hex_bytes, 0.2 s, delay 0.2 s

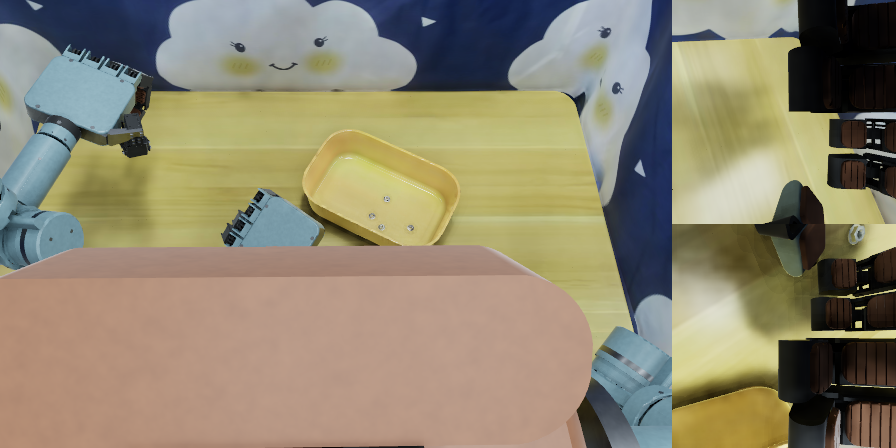R -106 826 365, 14 95 29, 51 18 -84, 7, tips -70 -82 98, -69 -100 105, -44 -103 98, -14 -82 62, 5 -92 52. L -292 679 497, -15 99 2, -10 -4 99, 21, tips -72 82 101, -70 109 105, -48 122 106, -12 82 60, 8 91 52. Camera 846, 1 90 44, 100 -1 0

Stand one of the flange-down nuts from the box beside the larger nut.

7FD7FE810800800800F63800800800800800800800800800800800800800800800800800800800800800DA9800800800800800800800800800800800800800800800
